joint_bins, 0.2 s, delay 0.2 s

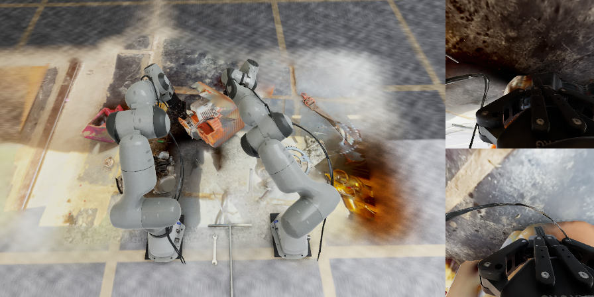R joints -144 -66 143 -61 62 110 -148, 721 -17 45, -8 38 -92, -66 -71 -24, 0. L joints 2 43 1 -86 -24 107 144, 618 241 75, -32 -40 -86, 79 -62 0, 0. Camera -193 16 1232, 46 0 -89, -2 -100 -1

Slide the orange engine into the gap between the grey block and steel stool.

131 131 128 122 128 131 127 0 127 127 128 126 128 130 128 0
